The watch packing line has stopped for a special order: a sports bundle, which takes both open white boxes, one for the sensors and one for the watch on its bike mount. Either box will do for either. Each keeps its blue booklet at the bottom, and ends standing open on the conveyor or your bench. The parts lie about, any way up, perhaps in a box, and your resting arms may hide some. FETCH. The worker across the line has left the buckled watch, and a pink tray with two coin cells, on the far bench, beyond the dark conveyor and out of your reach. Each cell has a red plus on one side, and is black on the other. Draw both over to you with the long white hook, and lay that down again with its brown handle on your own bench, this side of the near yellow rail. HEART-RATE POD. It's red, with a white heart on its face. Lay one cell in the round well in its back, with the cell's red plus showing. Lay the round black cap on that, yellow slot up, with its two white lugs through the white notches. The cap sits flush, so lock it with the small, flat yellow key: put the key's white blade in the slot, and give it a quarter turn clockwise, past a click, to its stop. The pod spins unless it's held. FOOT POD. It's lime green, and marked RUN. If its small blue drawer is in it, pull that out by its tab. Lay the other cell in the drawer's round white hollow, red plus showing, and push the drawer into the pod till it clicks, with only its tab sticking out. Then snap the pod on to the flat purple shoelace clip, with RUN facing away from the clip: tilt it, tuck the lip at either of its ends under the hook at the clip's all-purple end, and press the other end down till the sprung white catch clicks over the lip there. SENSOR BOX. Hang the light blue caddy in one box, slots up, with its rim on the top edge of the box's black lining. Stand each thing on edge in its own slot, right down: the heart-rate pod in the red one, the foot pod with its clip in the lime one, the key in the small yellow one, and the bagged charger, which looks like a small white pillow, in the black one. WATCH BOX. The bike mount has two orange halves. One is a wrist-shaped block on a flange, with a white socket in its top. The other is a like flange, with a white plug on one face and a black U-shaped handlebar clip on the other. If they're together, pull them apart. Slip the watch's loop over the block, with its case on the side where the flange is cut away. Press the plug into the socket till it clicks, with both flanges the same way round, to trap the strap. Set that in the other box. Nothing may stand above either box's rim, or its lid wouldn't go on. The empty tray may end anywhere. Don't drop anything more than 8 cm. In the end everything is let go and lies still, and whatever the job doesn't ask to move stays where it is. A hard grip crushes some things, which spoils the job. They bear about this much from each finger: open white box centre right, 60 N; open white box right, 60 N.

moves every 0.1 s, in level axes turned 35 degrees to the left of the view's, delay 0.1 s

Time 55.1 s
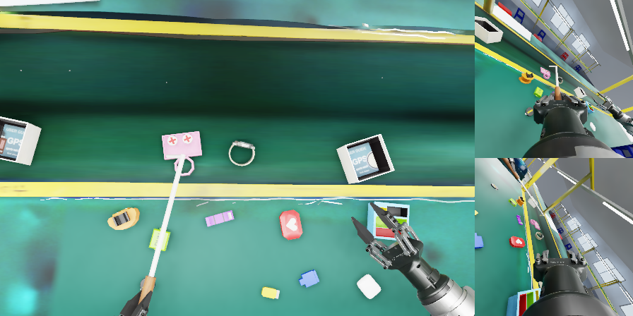C548 R548672370489521597548416524058e536597233 L438676401581542541559437449020e306588389

R521508487505479474500 L455501516516500513490e485468468
R519507488506478474500 L449502521517498514490
R520507489506479474500e526495527 L449508523518497514490
R518508487504478474500 L450515522518498513490e486494439
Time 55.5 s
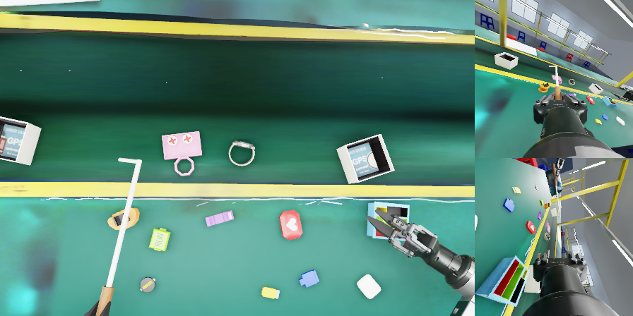C548 R552675364464523591502403525053e537606237 L419675409572544553568464437020e303575382

R518508487504478473500 L456532518514498511490e488516441
R518507490505478474500 L461546517511497510490
R517505491505478474500e514503522 L468552515510498509490
R516504491506478474500e516495521 L469554513510499508490e502546458
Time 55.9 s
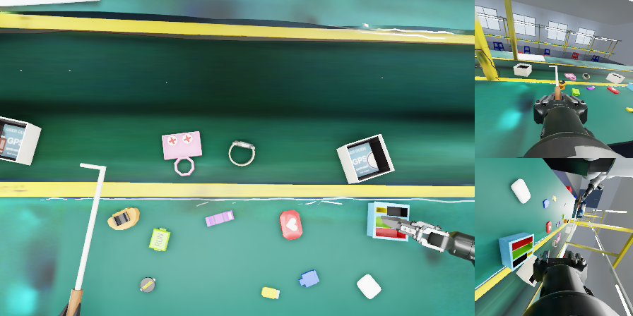C548 R556680358445536576457410512053e544607246 L404688416565542563573488433020e299581364

R515505488505476474500 L474549511508499507490e505544454
R515506489505477474500 L478546508505498506490
R514505492506477474500 L489531505502499503490
R512506490505476474500 L495521501e506519483
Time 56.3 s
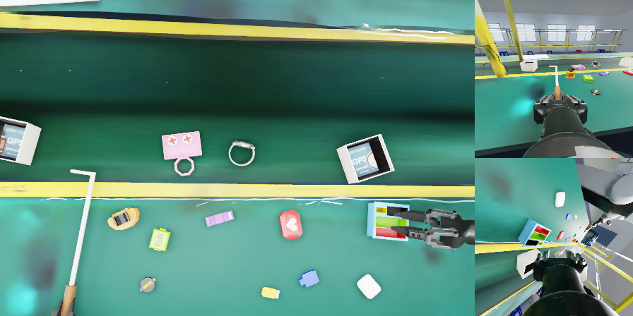C548 R562684351439554558426434485053e549605253 L395705420561540568574501433020e301597351

R511505490505476474500 L499510500e505512481
R509504490505476474500e505482499 L497504502
R510505489505476474500e504479495 L499501503
R510505487505475474500 Le503504489
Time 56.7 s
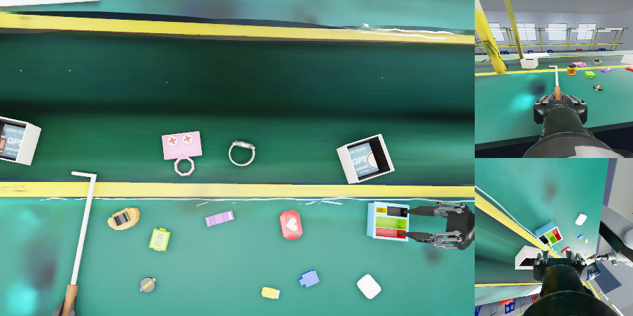C548 R568688346447574542418468453053e551600253 L395709420561541568574501433020e302601346

R509505488505475474500 Le503505485
R508505488505476474500 L498501502
R502502493503486486500
R496500497500496498500
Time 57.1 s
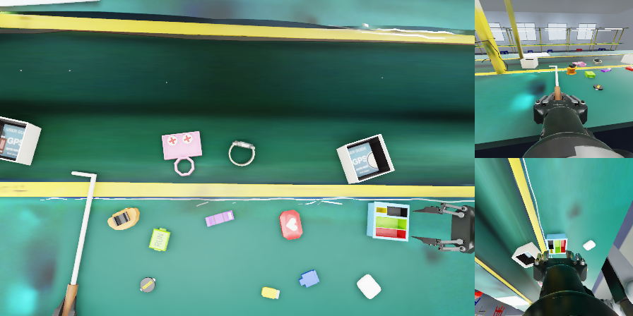C548 R573690342465588533432500426053e550593249 L395709420561541568574501433020e303602343

R498501499
hold
hold
hold
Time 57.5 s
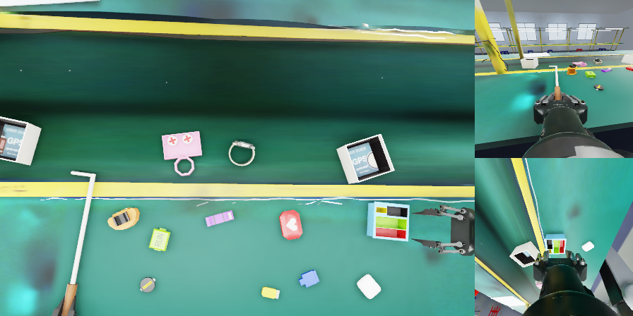C548 R573690341465588532434501425053e550593249 L394709420560541568575501433020e303602343

hold
R497515505500499500487 L500500499500500500521
R494530510501499500487 L500500499500500500521
R490533510501499501491 L500500500500500500518
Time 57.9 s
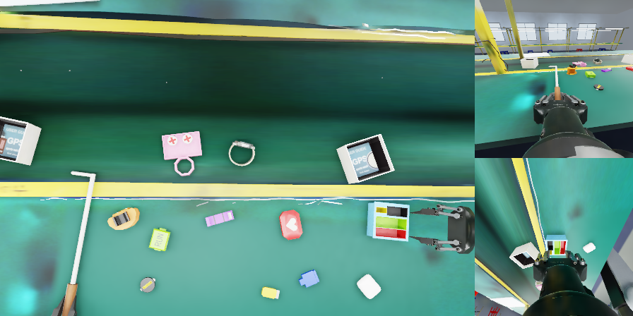C548 R572694343465588532434502425046e550594250 L394709420560541568575501433028e303602342

R493528505 L500500500500500500506e503504487
R497515502 Le504504484
R498507500e503495504
R501501500500500500460e503492503 L502488496498499501500
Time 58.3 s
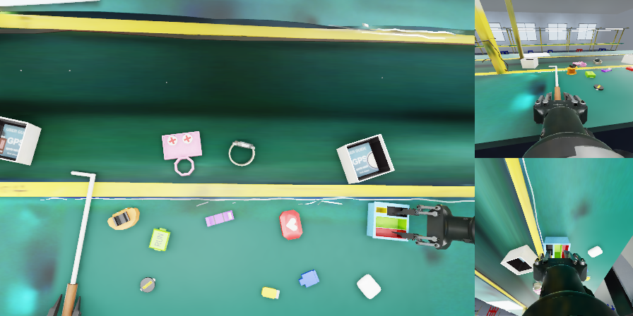C548 R569703345464588532435501424041e551599253 L394709420560541568575501433039e303602339

R503499498500500499460 L503477491495497502500
R503499499500500500469 L523476499487492505500
R500499499500500500469 L542480511481487508500e504511496
R500500501500500500469 L558471518482487506507e511540498
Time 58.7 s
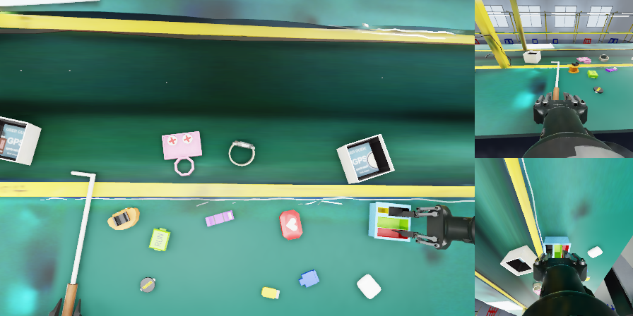C548 R570703345464588532435501424032e552598254 L397706419549557566581499442039e303599340

L557471519482487505507
Re503493502 L556473518482488505508
Re503492502 L557473519482487506500
R502481503500499499490 L557474520482487506506e582601574
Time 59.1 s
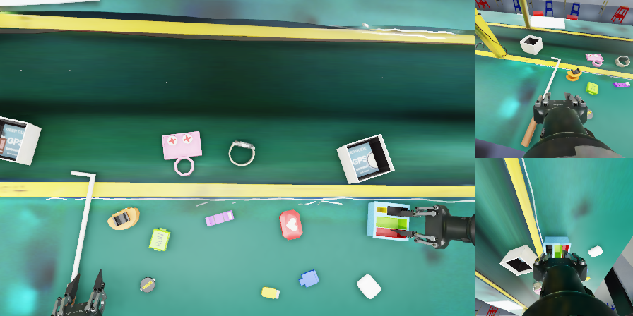C548 R569704345464588532435501424032e552597254 L415699425526580554592496461047e314625347

R502463509500498500490 L559477520480487507500e552498714
R502452523501495500490 L561477522478486510505e562409772
R501452531502492499490 L540480526474482519500e585369746
R499465545502489499490 L501490528479481523500e570373678
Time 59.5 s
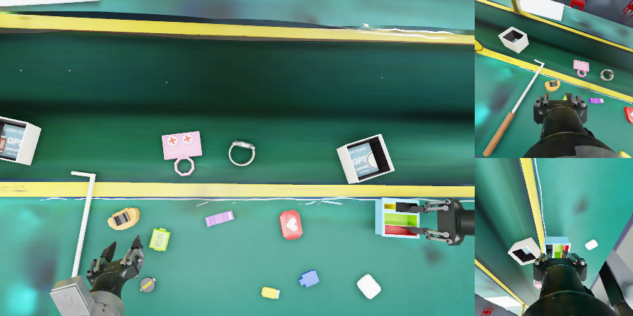C548 R570690349463588529439500421032e553595257 L445691426528588538593485467053e334638390

R499479554501487500490 L471492539486479524500e549382627
R499492561501485501490e519507566 L460491543493479521500e529400583
R502497561501485500490e516499572 L467490537498484514500e516428547
R504506556500485499490 L488492522501492505500e507461520
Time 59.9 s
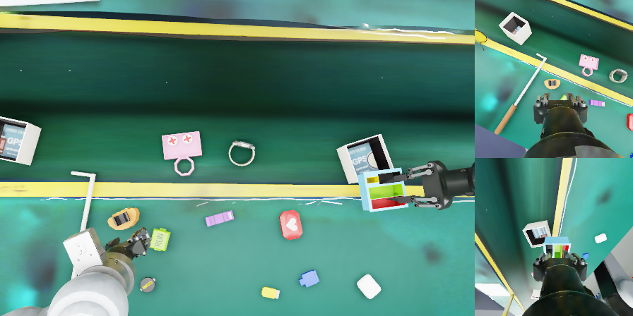C548 R569683370457587522456501410032e558600276 L442691431505597526598499482054e348614427

R504512555500486499490 L506497504
R504509532499493499490 L512499497499502497500
R504501511e502490517 L512498498499502497500
R507498499e503488502 L512497498500502497500
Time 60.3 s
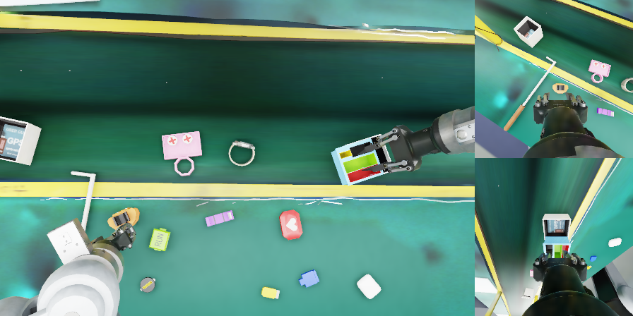C548 R569686387453587516470501405032e560603299 L439690435500597526599503487054e349605431

R506497499 L509498498
R505497500 L506499499
R504497500 L503499499
R502498500
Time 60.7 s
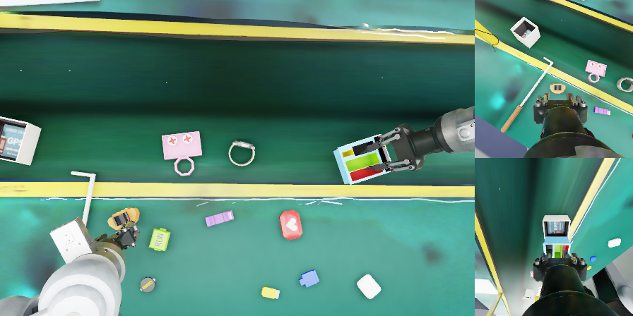C548 R570686387454588515470501405032e560601299 L441689434503597526599501486054e350605431

hold
hold
hold
hold
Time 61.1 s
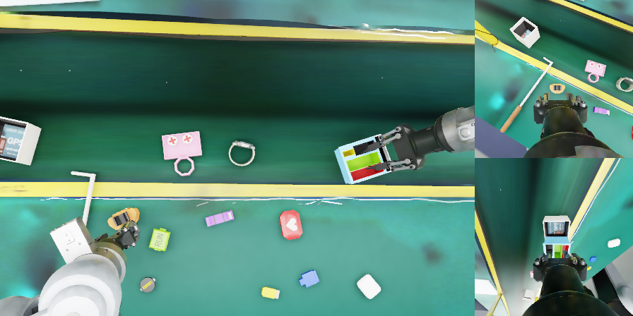C548 R571686387455588515470501405032e560600300 L441689434503597526599501486054e350605431

hold
R511501497
R522502493500499499490
R528502492499501498490
R527502493e502486513
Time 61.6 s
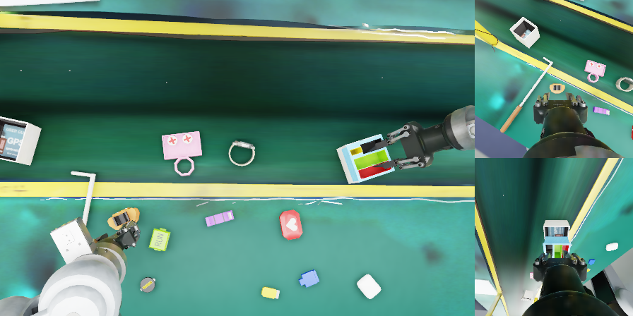C548 R576686385455588515471502404032e560600301 L441689434503597526599501486054e350605431

R516504496e502484511
R509506496
R501508499
R499510501
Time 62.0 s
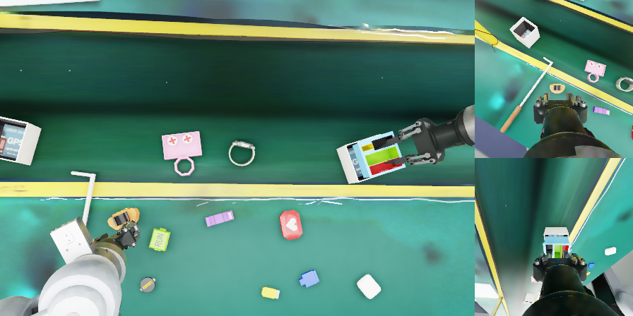C548 R582687383456589515470502405032e561596304 L441689434503597526599501486054e350605431

R499513500e500494508
R499513500e500491509
R502515498
R502517499
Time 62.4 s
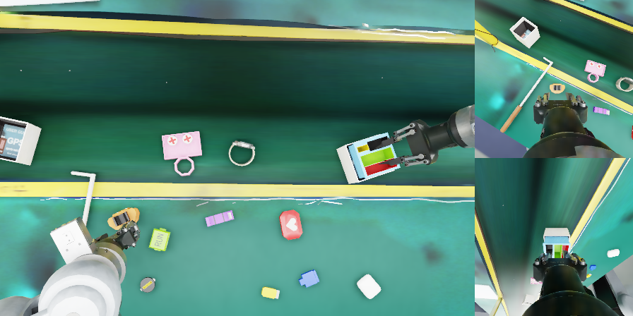C548 R581692384456589515470502405032e561595306 L441689434503597526599501486054e350605431

R500518499
R500517499e499497510
R500513500e499494510
R502507497
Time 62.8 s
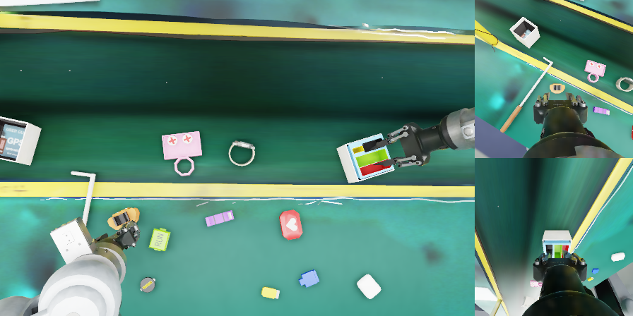C548 R581698384456588516470502405032e560596309 L441689434503597526599501486054e350605431

R501505499
R500506501
R500509500
R499509500
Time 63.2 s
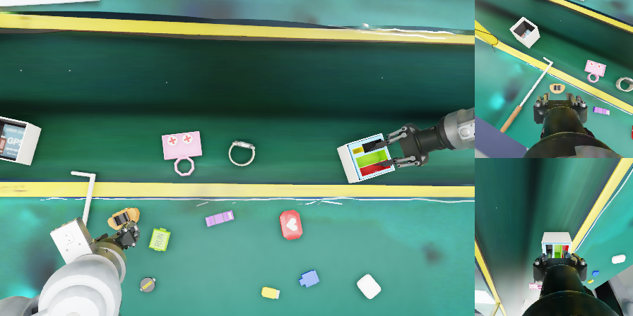C548 R582700383456589515470502405032e560595311 L441689434503597526599501486054e350605431

R500509500e499498507
R500505500e499497506
R501502498
hold
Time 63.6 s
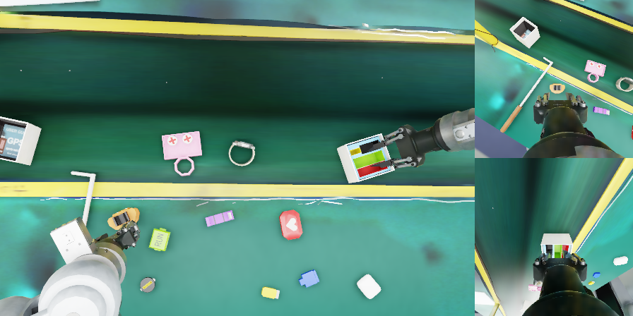C548 R581703383456589515470501405032e559596313 L441689434503597526599501486054e350605431

hold
hold
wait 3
R501501500500500499514 L502514507500501500489
R501501500500500499508 L503527515500502500489
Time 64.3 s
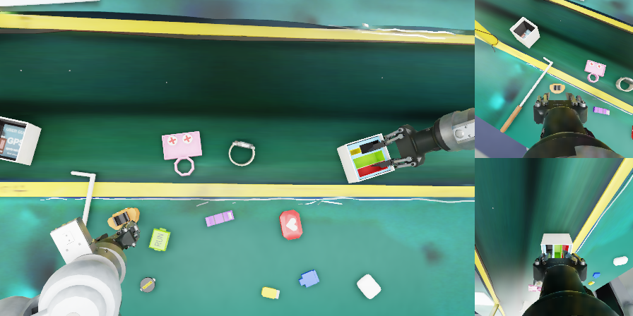C548 R582703383457589515470502405033e559596313 L442690435504596526599500485053e350605431

R499500499500500500506 L498532513500501501492
L497528508
L498517502e506497504
L498508501e506492506
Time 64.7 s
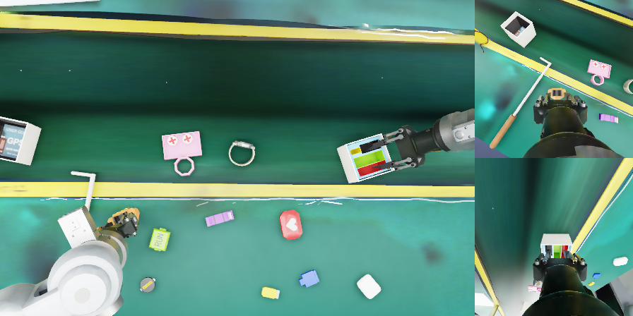C548 R582703383457589515470501405040e560595312 L443700439504596526599500484044e350607431

R502483501 L500501503500500501460
R504467500 L499501501500499501460
R490473502502513502505 L499501501500500500468
R473488504503525505505 L499501501500500500468
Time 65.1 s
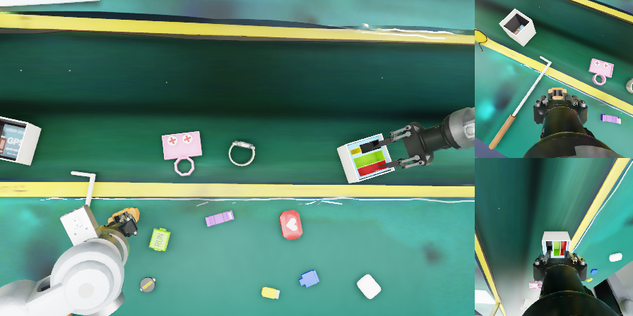C548 R582696384457589517465502406040e561591307 L443701439504597526599500484032e351605432

R458501497504529507511e505488438 L499501500500500501468e503492504
R454503501505531507508e500492438 Le505490505
R451506497503532508512
R451505499504532508509
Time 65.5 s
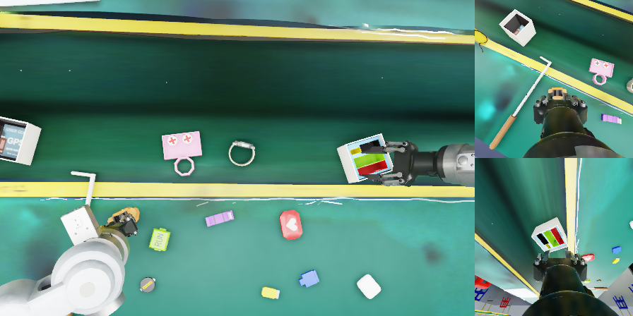C548 R569695385465584542426502433051e562587284 L442701439503597526599501483032e352603433

R450504499504532508510 L504482494500503500490
R450505498503532508506 L509464488500507500490
R446506498499533509500 L526470473501517499490
R444506499495534511500 L537487460501525499490e528496512
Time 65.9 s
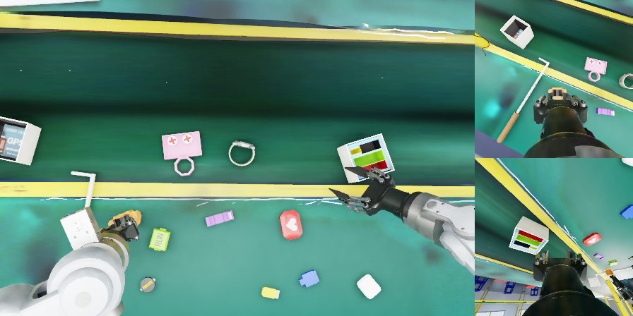C548 R553698386484579559402495480061e559589268 L445693435505597526597502476032e354602434

R443505500488529514500 L538498450499529500490e536499513
R446505501484526516500 L537498454500528500490
R456501507482520516500 L536499454500527500490
R460502504479515517500 L536498453500528500490
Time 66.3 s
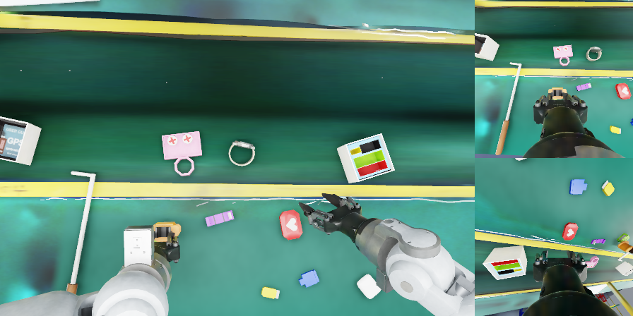C548 R533701385492588547407476529062e559593272 L461692417515597521580501440032e368603438

R473500507479513516500 L536499455500528500490
R477501507479512516500 L536501455500528500490e550493506
R480503506479512516500 L535510458501526500490e552492503
R480503506479512516500 L533517461502525500490
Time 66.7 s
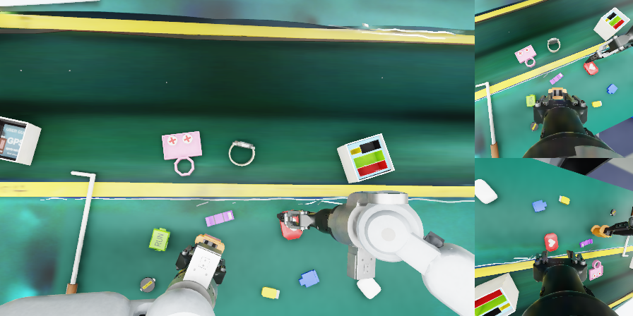C548 R518701385474595519424468556062e561596290 L477693396523597513549500413032e386605440

R481504504478512516500 L523523471501519501490
R481505504478512515500 L515524480501514502490
R481506504478512515500 L505515493501507502490e521487501
R480506503478512516500 L500505500e514479504
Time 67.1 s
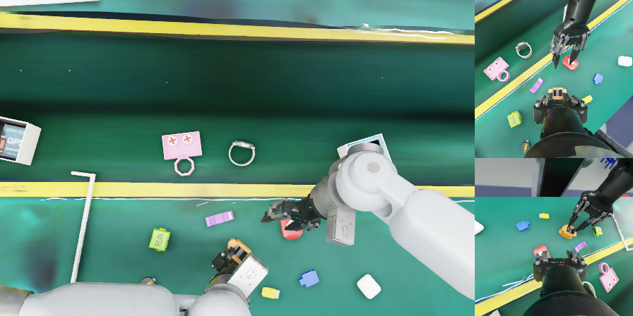C548 R507701385451587495444472578062e559599308 L486700384525596507526500403032e400607438

R480507503478512516500 L498501506
R480509502477512516500e481526534 L498501503
R479509501477512516500e478531531 L498500503
R478508503477513516500 L498500503e508482503
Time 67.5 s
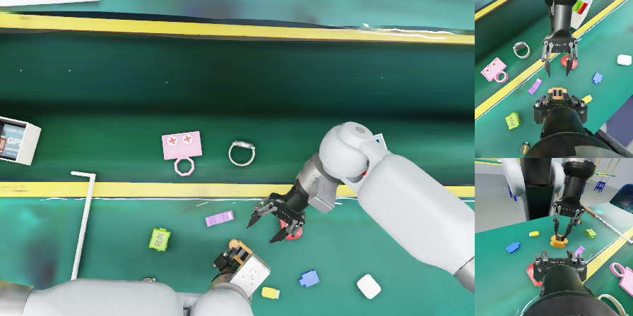C548 R497701386428566480464489593062e553606323 L487701384525597507525501403032e403603439

R489507502487508508500 L498501502e507483503
R499507501497503501500 L498501502
R502501501 L499500501
hold
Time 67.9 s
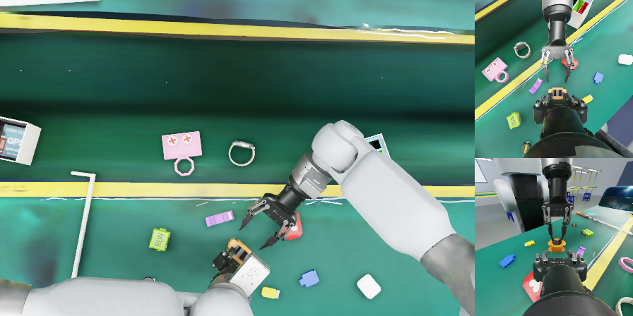C548 R492703387420555477473500596062e548613329 L486701385525597508525501403032e405600439

hold
hold
hold
hold
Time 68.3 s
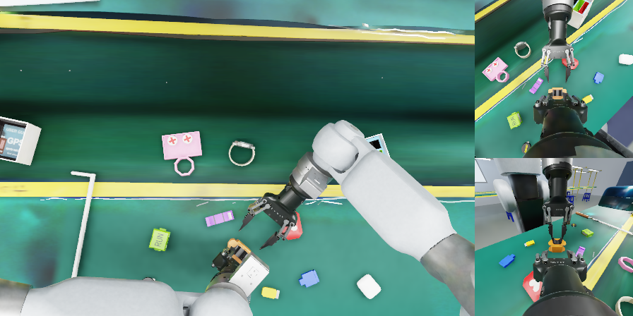C548 R492703387420555477473500596062e548613329 L486701385525597508525501403032e405599439

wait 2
R493505498
R487508497
R485508494
R487507494
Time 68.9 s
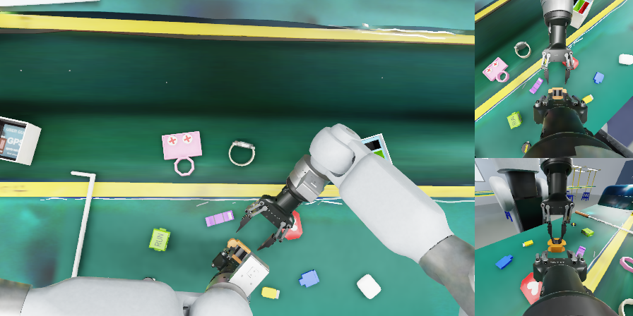C548 R490705386420555478474500597062e548614329 L486701385525597508525501403032e405599439

R490505496
R492503497e499497505
R493503497e499496505
R492503497
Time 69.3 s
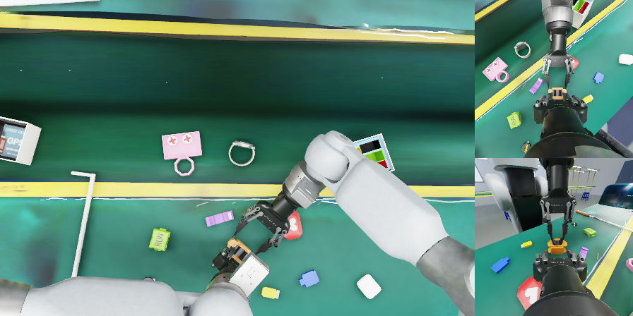C548 R487708385419555478474501597062e548614329 L486701385525597508525501403032e405599439

R491503497
R490503497
R493502497
R496501498500499501460
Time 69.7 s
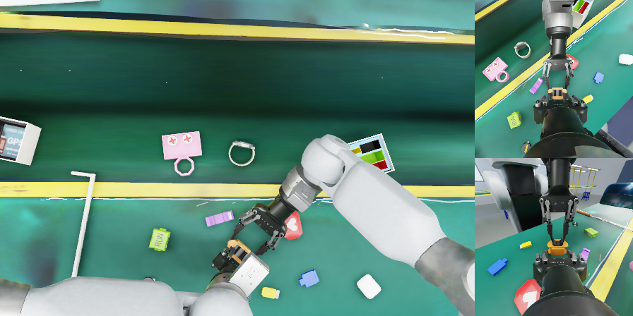C548 R485709385420555478474500597062e547614329 L486701385525597508525501403032e405599439

R497500499500499501460
R497500500500499500460
R498500499500499500460
R498500499500499500460
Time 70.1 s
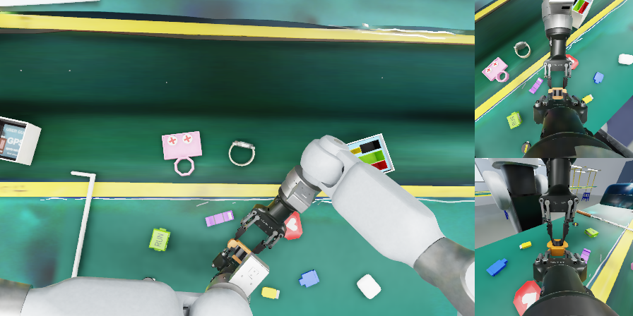C548 R485709385419555478474500596046e547614329 L486701385525597507525501403032e405599439

R498500499500500500460
R498500499
R498500499
hold
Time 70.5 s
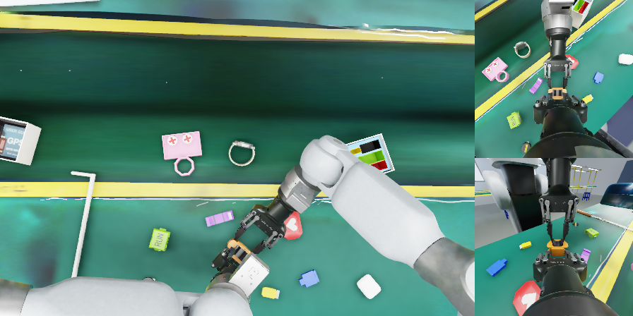C548 R484709385420555478473500596046e547614329 L486701385525597507525501403032e405599439

hold
L500497500
L501494500
L502486500
L503478501e502480504
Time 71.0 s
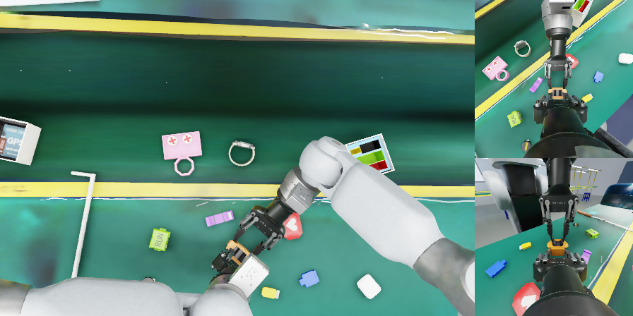C548 R483709384419555478473500596046e547614329 L485700384524597507525501403032e405598440

R503501500 L505472501e502476504
R502500501 L503472501
R502500501 L502482498
L502492499
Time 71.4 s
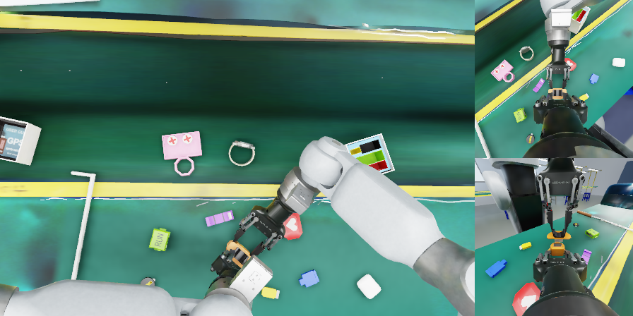C548 R484709384419555478473500596046e547614329 L486691385524597508525501403032e406591441

L501498499
L501498499
L501498499
L501498499
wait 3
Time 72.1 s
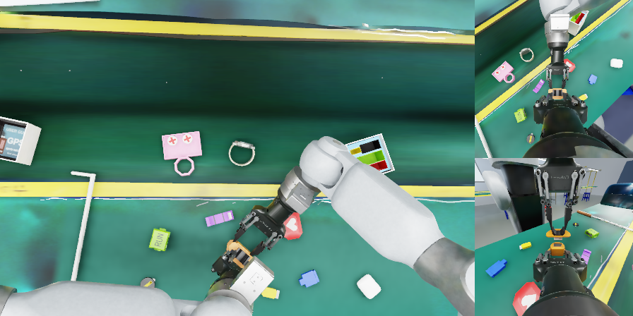C548 R484709384419555478474500596046e547614329 L486690385525597508525501403032e405590441

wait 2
R500500500500500500515
R500500500500500500515
R500500500500500500513
R499499500500499500505
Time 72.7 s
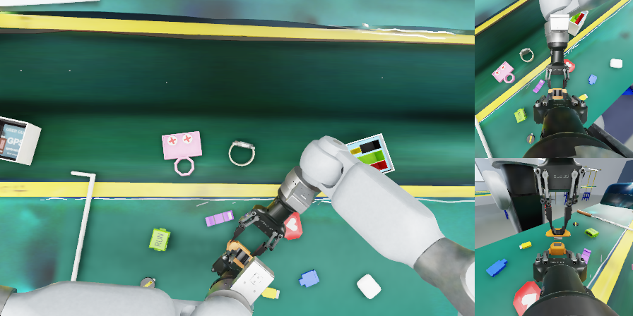C548 R484709384420555478474500596057e547614329 L486690385525597508525501403032e405590441

hold
hold
hold
R509489503
R520479506
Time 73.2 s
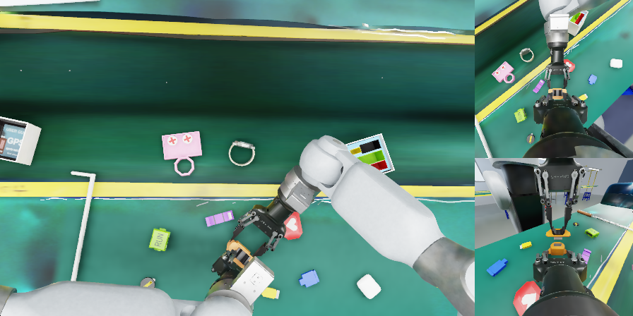C548 R484708384420555477473501596060e547613330 L486690385525597508525501403032e405590441

R528481521505497492500
R530489532508494485500
R524489539510491482509
R523492540511490480509
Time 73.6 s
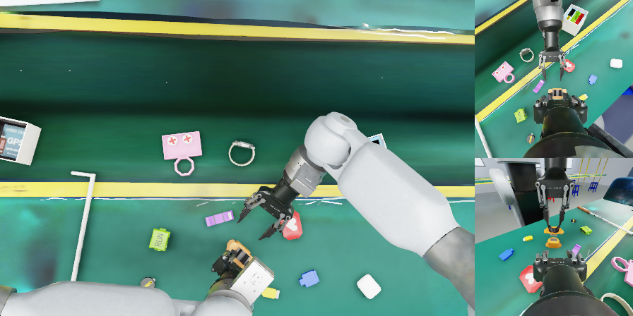C548 R496703393430568477467498594061e548606334 L486690385525597508525501403032e405590441

R523492539511489480511
R522491539511489481507
R522492539511490481509
R523492539511490480507
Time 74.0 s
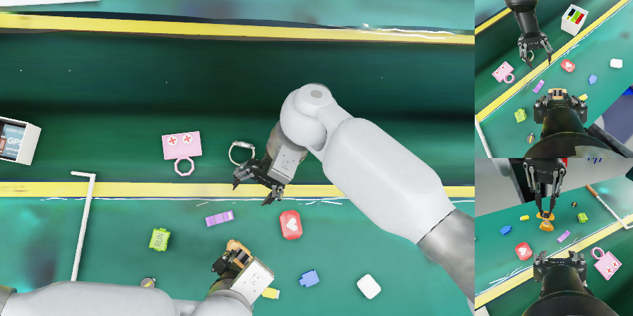C548 R506701409457588481452495587073e546595343 L486690385525597508525501403032e405590441

R523493539511490480509
R522492539510490480507
R522493537510490480509
R521493539511489480506
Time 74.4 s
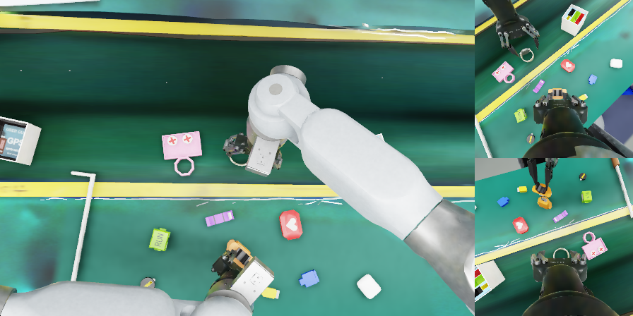C548 R517698426487599492439498579083e541588350 L486690385525597508525501403032e405590441

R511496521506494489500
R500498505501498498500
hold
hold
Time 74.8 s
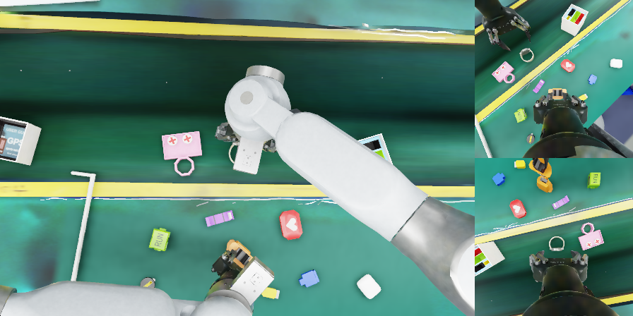C548 R521697433501600499433501574087e538584354 L486690385525597508525501403032e405590441

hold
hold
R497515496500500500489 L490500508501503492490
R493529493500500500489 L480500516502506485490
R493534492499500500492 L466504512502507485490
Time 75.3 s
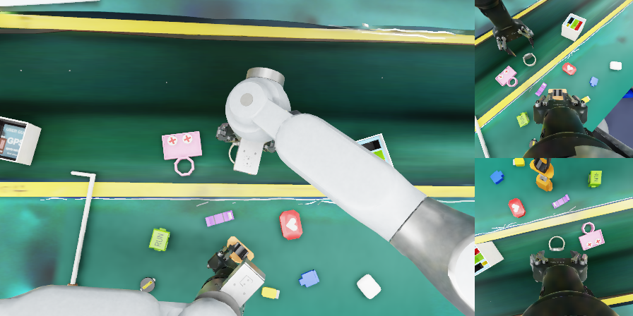C548 R521700433501600500433501574082e538586354 L485689389534594509522502402032e396590442

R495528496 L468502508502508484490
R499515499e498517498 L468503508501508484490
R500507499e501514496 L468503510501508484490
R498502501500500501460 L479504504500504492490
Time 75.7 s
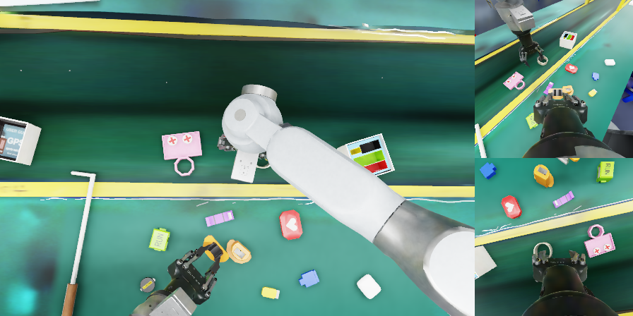C548 R519709431502600499432502574077e537592354 L475688396558581508510503401032e366590441

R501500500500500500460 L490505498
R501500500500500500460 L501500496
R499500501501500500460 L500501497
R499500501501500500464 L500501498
